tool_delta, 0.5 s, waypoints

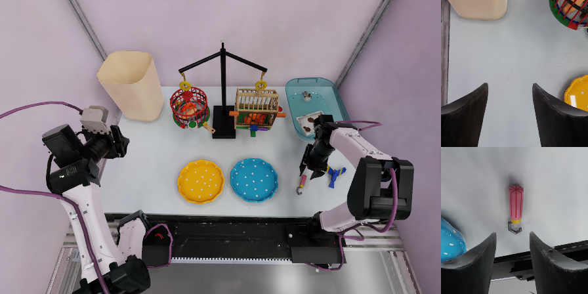R 316 785 340, -1 100 2, 90 2 -44, 35. L -346 574 377, 10 44 89, 99 0 -11, 48. Camera 849, -2 86 51, 100 3 0

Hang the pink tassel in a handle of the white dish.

R496502501498498500501 L508506496498502501501
